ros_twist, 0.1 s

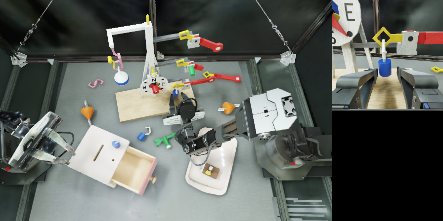R 210 -88 65, 98 20 -7, 20 -98 0, 32. L -71 198 285, -46 -89 -1, -89 46 -1, 14. Camera -196 -27 821, 42 -2 -91, -2 -100 1

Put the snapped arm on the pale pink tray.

right_twist: {linear: {x: -0.064, y: -0.015, z: 0.023}, angular: {x: -0.57, y: -0.18, z: 0.17}}
right_gripper: {position: 0.038}
left_twist: {linear: {x: 0.000, y: 0.000, z: 0.000}, angular: {x: 0.00, y: 0.00, z: 0.00}}
left_gripper: {position: 0.015}
